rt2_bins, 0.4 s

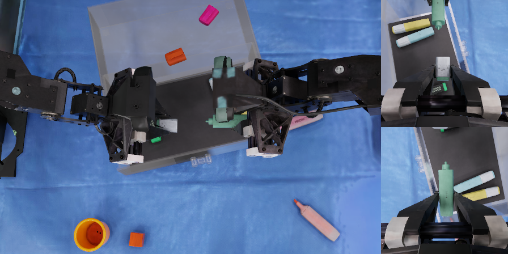R 4 -59 135, -1 44 -90, 100 2 0, 23. L -6 71 133, 1 -68 -73, -100 0 -1, 22. Camera -166 1 782, 23 3 -97, 1 -100 -3

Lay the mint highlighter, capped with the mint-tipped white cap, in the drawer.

0 123 136 128 128 128 128 255 128 128 128 128 128 128 255
